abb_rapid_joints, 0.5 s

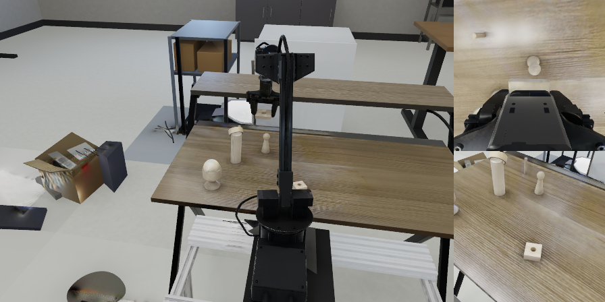R joints 10 18 -7 2 78 13, 369 69 135, 0 -1 -100, -7 -100 1, 42. Camera -534 18 548, 84 15 -52, 17 -99 0
MoveAbsJ [9.8,17.7,-7.4,1.6,78.0,12.8], vmax, fine, tool0;
g_MoveTo 42.5;

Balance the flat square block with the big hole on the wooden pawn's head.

MoveAbsJ [8.2,20.7,-5.6,2.3,72.8,5.7], vmax, fine, tool0;
g_MoveTo 29.5;
